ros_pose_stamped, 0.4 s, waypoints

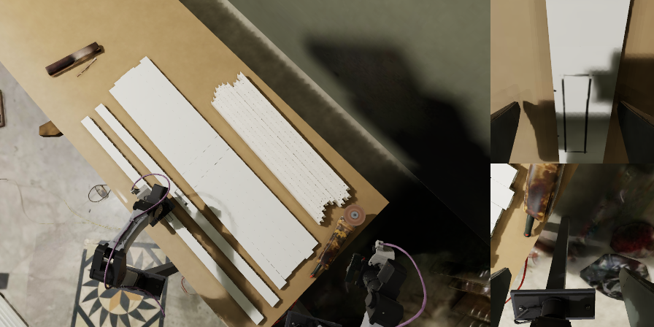R 272 -430 304, 43 -1 -90, -3 -100 0, 87. L 295 361 20, 9 19 -98, 84 -55 -3, 78. Camera 287 -26 1456, 22 6 -97, 25 -97 -1
right_pose: {position: {x: 0.2720, y: -0.4302, z: 0.3041}, orientation: {x: 0.975, y: -0.014, z: 0.221, w: 0.002}}
right_gripper: {position: 0.0870}
left_pose: {position: {x: 0.2953, y: 0.3613, z: 0.0200}, orientation: {x: -0.875, y: -0.473, z: -0.086, w: 0.063}}
left_gripper: {position: 0.0775}

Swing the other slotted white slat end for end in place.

right_pose: {position: {x: 0.2721, y: -0.4302, z: 0.3043}, orientation: {x: 0.975, y: -0.014, z: 0.222, w: 0.002}}
left_pose: {position: {x: 0.2974, y: 0.3639, z: 0.1010}, orientation: {x: -0.877, y: -0.473, z: -0.076, w: 0.044}}
left_gripper: {position: 0.0866}
